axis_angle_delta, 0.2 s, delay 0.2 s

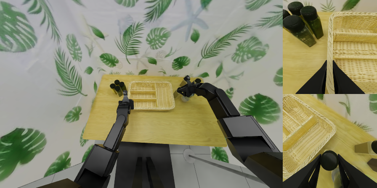R 557 -280 114, 48 42 -77, 64 -77 -2, 44. L 482 132 71, 71 1 -70, 1 -100 0, 14. Base. Camera 217 26 642, 50 0 -87, 0 -100 0

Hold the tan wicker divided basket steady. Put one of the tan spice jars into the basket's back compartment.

right position: 0.6 -0.1 6.1; rotation: -0.62 -0.47 -0.63 0.7; gripper: 3.3
left position: 0.0 0.0 0.0; gripper: 0.7
base: 0.0 0.0 0.0
